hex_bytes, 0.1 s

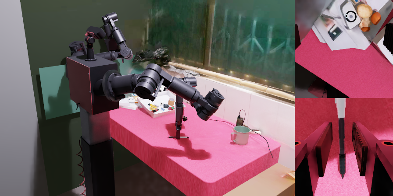R 196 845 1601, 0 100 0, -3 0 -100, 23. L -235 503 2192, 22 95 20, 95 -17 -25, 86. Camera 861, 0 34 94, 100 0 0

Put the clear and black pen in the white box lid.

7FF80A7FD7F58067F5D44800800800800800800000
